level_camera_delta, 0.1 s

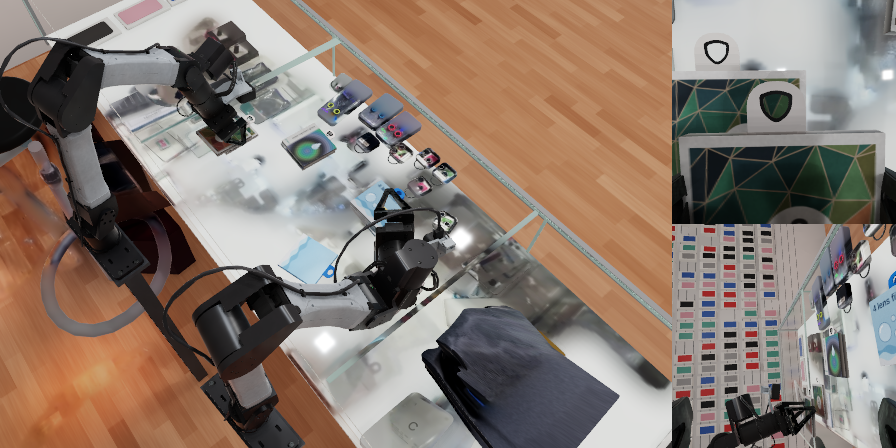R 97 906 566, -2 17 98, 5 98 -17, 98. L -251 1044 886, 28 95 13, 63 -8 -77, 95. Camera 1099, 0 86 51, 100 0 0

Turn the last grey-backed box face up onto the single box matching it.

R496505495500501501501 L493500517506501505488
